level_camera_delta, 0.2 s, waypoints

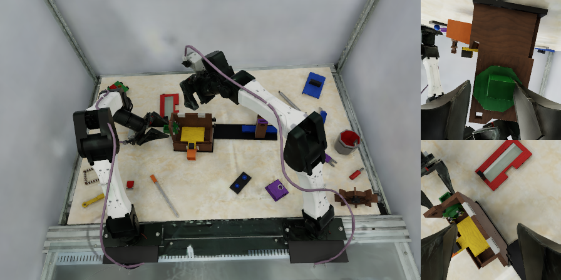R -92 741 614, -68 58 44, 62 15 77, 75. L -205 864 554, 76 64 -12, 1 16 99, 50. Camera 963, -3 86 51, 100 4 0

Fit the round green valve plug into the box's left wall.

R500500500500500500501 L491495512514504502501
